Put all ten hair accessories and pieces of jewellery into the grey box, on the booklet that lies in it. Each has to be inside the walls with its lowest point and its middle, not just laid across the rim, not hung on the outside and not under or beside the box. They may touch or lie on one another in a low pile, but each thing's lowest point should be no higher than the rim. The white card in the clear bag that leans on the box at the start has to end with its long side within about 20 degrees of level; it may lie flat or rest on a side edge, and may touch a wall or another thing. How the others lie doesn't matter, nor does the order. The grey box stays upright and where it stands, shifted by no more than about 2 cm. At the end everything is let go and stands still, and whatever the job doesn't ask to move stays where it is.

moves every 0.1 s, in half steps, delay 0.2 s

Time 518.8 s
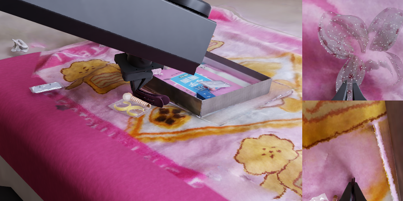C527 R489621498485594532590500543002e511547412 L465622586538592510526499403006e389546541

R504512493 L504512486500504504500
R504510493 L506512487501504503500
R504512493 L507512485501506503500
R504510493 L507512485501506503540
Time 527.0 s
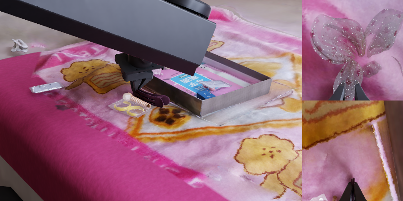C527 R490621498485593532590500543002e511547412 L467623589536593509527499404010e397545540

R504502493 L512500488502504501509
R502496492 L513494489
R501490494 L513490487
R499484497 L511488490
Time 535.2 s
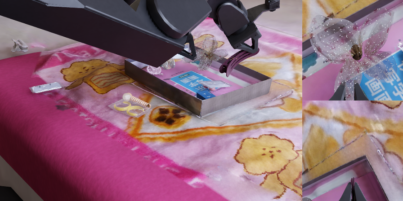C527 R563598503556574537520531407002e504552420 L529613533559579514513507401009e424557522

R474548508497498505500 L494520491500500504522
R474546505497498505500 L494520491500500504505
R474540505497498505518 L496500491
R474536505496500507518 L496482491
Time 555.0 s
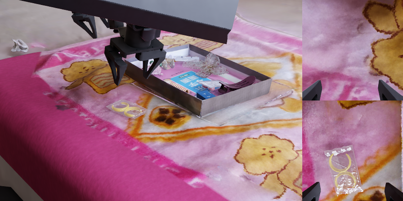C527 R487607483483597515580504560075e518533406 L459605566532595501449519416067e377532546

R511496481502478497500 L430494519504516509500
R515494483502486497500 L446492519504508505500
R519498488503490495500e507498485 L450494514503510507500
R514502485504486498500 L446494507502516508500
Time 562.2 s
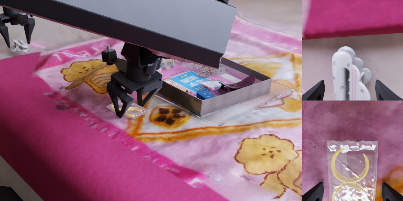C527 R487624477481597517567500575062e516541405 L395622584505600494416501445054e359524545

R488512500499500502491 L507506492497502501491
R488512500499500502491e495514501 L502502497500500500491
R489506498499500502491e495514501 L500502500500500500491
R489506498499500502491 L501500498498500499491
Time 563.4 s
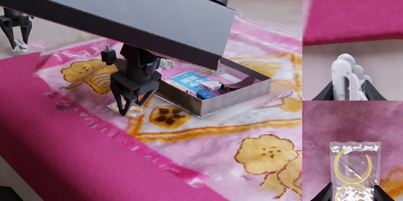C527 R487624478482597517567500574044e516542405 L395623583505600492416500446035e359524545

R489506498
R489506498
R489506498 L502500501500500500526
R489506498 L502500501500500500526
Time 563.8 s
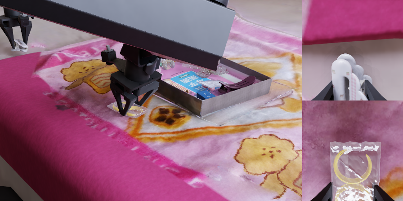C527 R487624478482597517567500574044e516542405 L395623583505600492416500446035e359524545

R489506498 L500502500500500500518
R489506498 L497504501
R489506498 L497506501
R489506498 L494510499
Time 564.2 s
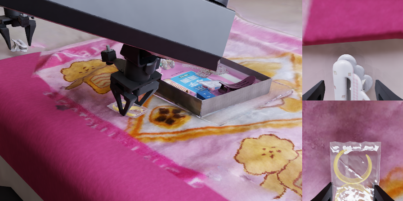C527 R487624478482597517567500574044e516542405 L396623583505600493416500446060e359524545

R489506498 L495508501
R490506497 L495506501
R489506498 L496504502500500500495
R489506498 L496504500500500500495
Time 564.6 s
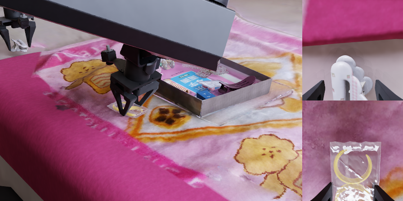C527 R487624478482597517567500574044e516542405 L395625583505600493416500446060e359525545

R489506498 L493504500499500502492
R489506498 L496502500499500502492
R489506498 L495502501501500503492
R489506498 L497502501500500500492
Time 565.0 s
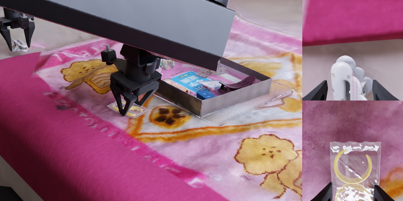C527 R487624478482597517567500574044e516542405 L395625583505600492416500446048e360525545

R489506498 L499502502500500500492
R489506498 L499502502500500500492
R489506498 L499502502500500500492
R489506498 L497502501500500500492
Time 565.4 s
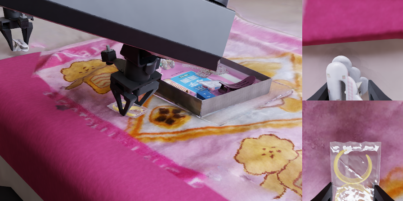C527 R487624478482597517567500574044e516542405 L395625583505600492416500446041e360525545

R489506498 L497504501502500501492
R489506498 L497504498500500500492
R489506498 L497504498499500502492
R489506498 L496504500499500502495
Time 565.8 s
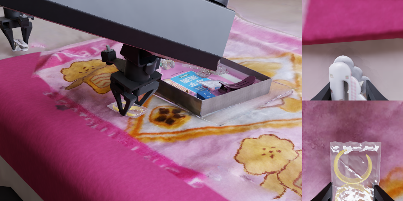C527 R487624478482597517567500574044e516542405 L395624583505600493416500446037e360525545

R489506498 L497504498500500500495
R490506497 L496504500500500500506
R489506498 L497504498
R489502498 L497506498
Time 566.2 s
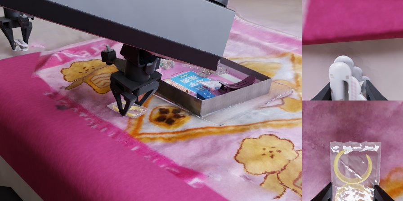C527 R487624478482597517567500574044e516542405 L395624583505600493416500446037e360525545

R490498497 L497504498
R489492498 L497504498
R494488499 L497504498
R496480500 L497504498
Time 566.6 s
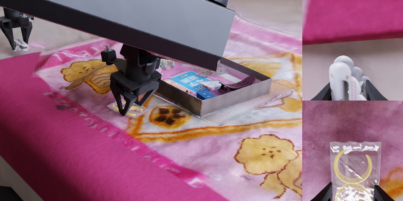C527 R487624477482597516568500574044e516542405 L395624583505600493416500446037e360525545

R497472501 L497504498
R503444507 L497502498
R511418513505502499500 L497500498
R521404520510502495500 L497498498
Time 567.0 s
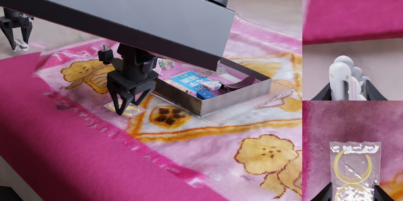C527 R484623476480597513567504574044e516541404 L395624583505600493416501446037e360525545

R545404534512512491500 L496494500
R555416540512520491500 L496490500
R555422545512520491500 L497488501
R561438553515524490500e505482496 L500482500
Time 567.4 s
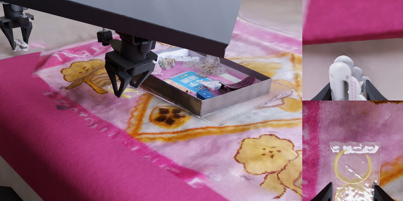C527 R487609481484597518572500569044e518536404 L395624583505600492416500446037e359525545

R569454563519528488500e501496503 L498476499
R561472553517524492500 L498474503
R548486548512522496500 L508450507
R546488556515524495500 L517428503504494498500
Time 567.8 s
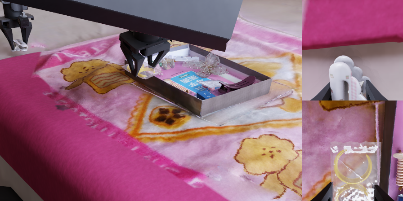C527 R498604490493596528583490555044e518535404 L395622581503600491416498446037e358523545

R545484557515522495500 L527420505504494493500
R546482551515522495500 L547428496502492489500
R551484552515524495500 L556440492503488490500
R549484553516524496500 L570440489503488488500
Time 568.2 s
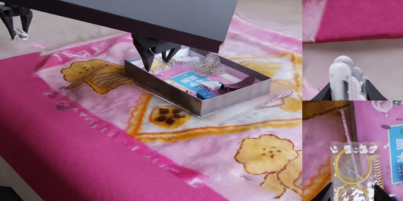C527 R506604499501593537590483541044e516537407 L399612580503600493419498441037e356520545

R534486537511514497500 L550456495503494490500
R532490536510514499500 L557466495503492490500
R543492545515518498500 L570474484503486490500
R549494553516522496500e482518526 L590472482503486488500
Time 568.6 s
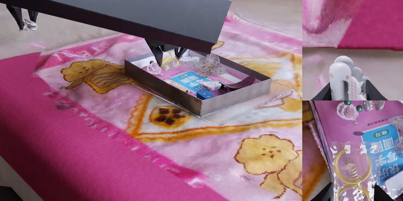C527 R511604505505591542593480531044e515539410 L406606579506600495424502435037e356519545

R533490534510516499500e488512516 L552484487500492493500
R526500527509512501500 L547492491500490493500
R527508528510510499500 L556492492501484494500
R531518530510514499500 L576492483501484491500
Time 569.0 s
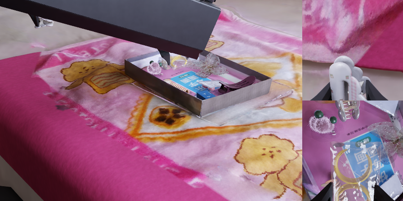C527 R517606511511587548595478520044e512542414 L419602576512599497430506429037e359521546

R521512520505510499500 L556494485500492493500
R517506510504504498500 L548496487501492494500
R516502512 L557494488501486494500
R514510511504504498500 L575496473498486492500
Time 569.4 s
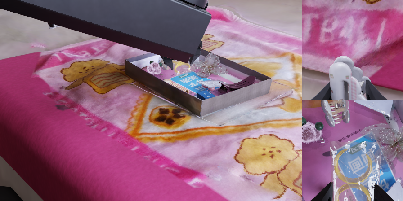C527 R520611514514585551596477513044e509545417 L431602574516599501439511421037e364523546

R508504510 L558498474499494495500
R505502508 L552498476499496495500
R509496508 L556498480500488493500
R508500507 L572498474498486492500
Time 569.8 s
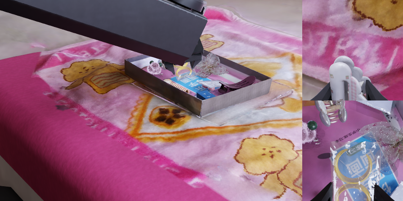C527 R520614515514585551597477512044e508546418 L442601571520598503447513416037e370525547

R506498506 L556500469497496493500
R506496506 L556498473499494495500
R508492507 L561496481500486493500
R506494509 L578496472497486489500
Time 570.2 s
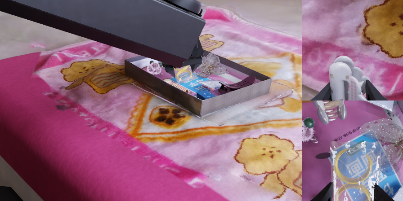C527 R521616515514585551597477511044e508547418 L452602568522597505454515412037e375527547

R505492508 L558494474496494491500
R505490508501498498526 L553492478498494492500
R506488506501498498526 L560490485498486492500
R509486508502500497518 L578490475496484488500
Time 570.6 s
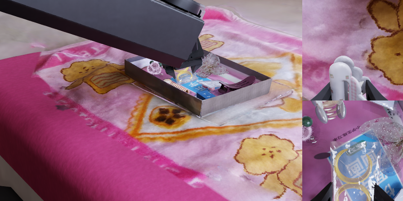C527 R520617515514585551597477512052e508547418 L463603564526596507462517409037e382530546

R506484509 L562494475496492491500
R506486509 L553494483497492493500
R506486509 L556494492498484492500
R505486508 L576492483496482488500e546530486
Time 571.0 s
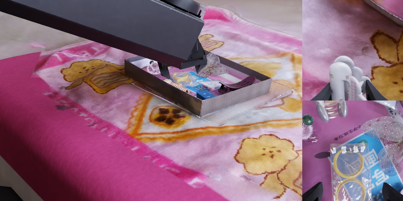C527 R521617515514585551597477512069e508547418 L474602560529595508470517406037e389533545

R506484509 L557494476495492490500e535524489
R506474509 L554496484496490491500
R506464509 L555494498500484493500
R505452510 L573494488498482492500
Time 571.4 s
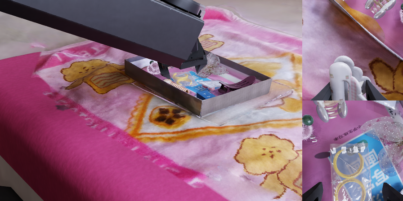C527 R521618515514585551597477512069e508547418 L486602556534594509480517403037e396537542

R507454511 L561488481498492492500
R515436502504498500500 L556488485496492491500
R531416491503500502500 L558488500497484489500
R546396486506500501500 L573488495497480489500
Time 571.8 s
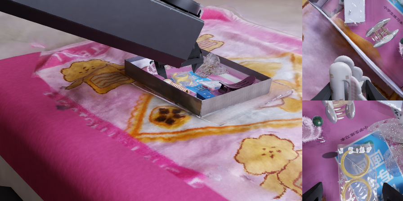C527 R517615514511587548597480514069e509545417 L498604553536593511490516402037e406540539

R546416493508502498500e527472467 L559488484498492492500
R545428480506500501500e526478462 L558484486499492490500
R541432464502498508500 L562484502500484488500e543510475
R559428449501500510500 L574484501498482487500e558510465
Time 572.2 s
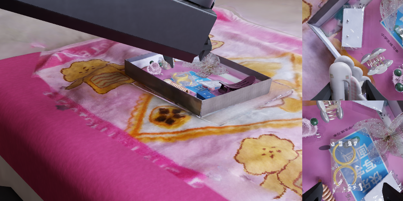C527 R521606511508587549597482515069e513542412 L507605548539591512497514401037e414542535

R559438468 L559486484495490490500
R556430473504502500500 L537500492497492493500
R546432462501498505500 L530506511500488493500
R564424448500500507500 L534514514499486495500
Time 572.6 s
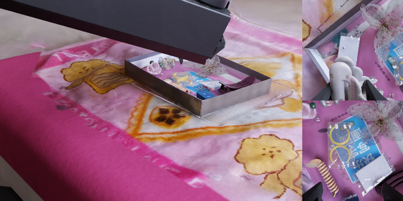C527 R526601503500589546598491517069e517540405 L519604545543589513505512401037e422544530

R564434464503504502500 L530506497498494496500
R558436470504504500500 L523506497
R551438458501500505500 L513512513500496496500
R558440463 L505512519502494497500
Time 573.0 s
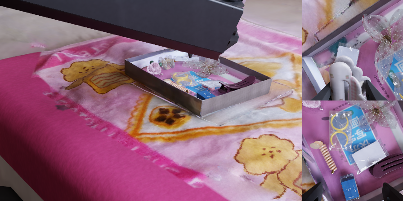C527 R530595494491590543598500521069e520536399 L523609545545588514510511401037e427545526

R562444475504508498500 L505510508
R539454486504504500500 L505510503
R529458494505504499500e505490489 L502514504
R533460496505506496500 L500516504
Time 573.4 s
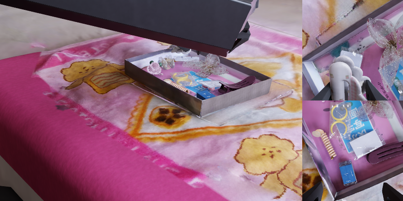C527 R535591489488590542598503521069e521534396 L524611546546587516512511401037e429545524

R530466497505504496500 L497510505502498501524
R524474496 L498504503502498501524
R525474497504504498500 L502500501500500500516
R523474497504504498500
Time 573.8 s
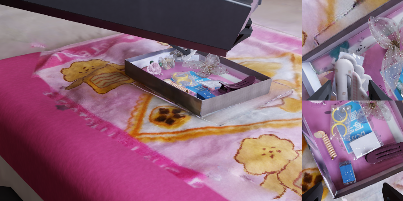C527 R536590489489590543598502520069e521534396 L524612547546588516513511401058e430546524

R523474497505504496500 L502480501500500500511
R523474497503504495500 L501460503500500500511
R520472498 L489436491498502496507
R521472496 L472424488496502495500
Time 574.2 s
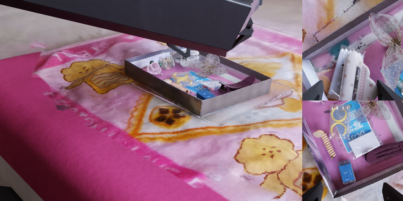C527 R536590489489590543598502520069e521534396 L523611544543589515512511401068e427545526

R520472498 L467422489495502492500
R521472496 L462434477492504493500
R521472496 L458444458490506494500
R521472496 L454448460491506495500e438518525
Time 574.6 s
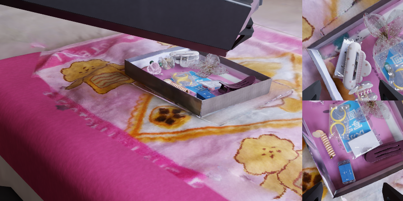C527 R536590489489590543598502520069e521534396 L516599541543589512512508401069e418546531

R521472496 L465456477493504496500e452514518
R521472496 L475460483496502495500
R517478499 L474464489
R510478503 L472466492498502496500
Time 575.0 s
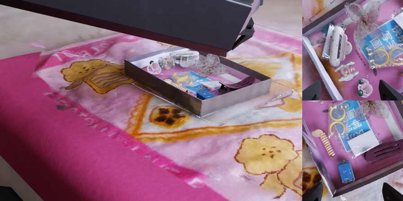C527 R537590488490590543598502519069e521534395 L511594535543590507510503401069e411547534

R504484505 L476472497
R502490504 L482476499496500495500
R502492504 L485480498
R502492504 L486482501
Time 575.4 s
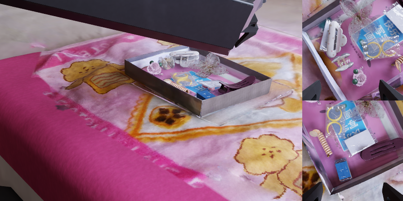C527 R538588488491589544598501518069e521533395 L507590533544589506509502400069e407547536

R503492502 L485482502
R503492502 L486480501497498498500
R503490502 L486482501
R503492502 L488486504e487484511
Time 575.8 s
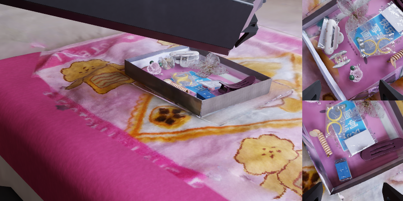C527 R538588488491589544598501518069e521533395 L505588531544590505509501400069e405547537

R502492504 L491488506e488484509
R502492504 L492492514
R503492502 L500482512
R502492504 L500484512
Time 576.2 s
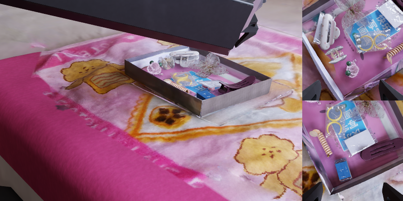C527 R538588488491589544598501518069e521533395 L503589530543590503509499400069e404547537

R503490502 L500484512
R503492502 L500484512
R502490504 L500484512
R502490504 L500484512
R502490504 L498486511
R502490504 L499494506
R502490504
